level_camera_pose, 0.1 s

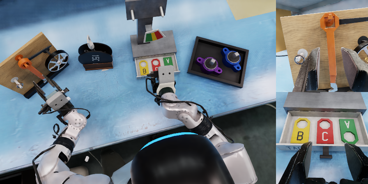R 83 673 261, -11 56 82, 99 -1 13, 46. L -311 580 205, -65 -31 70, 70 10 70, 28. Camera 720, 0 96 28, 100 0 0
R521668315489556582599499513046 L422645301435469570570510570028

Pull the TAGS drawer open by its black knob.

R521669316490556582599499513047 L422645301435469569570510570028
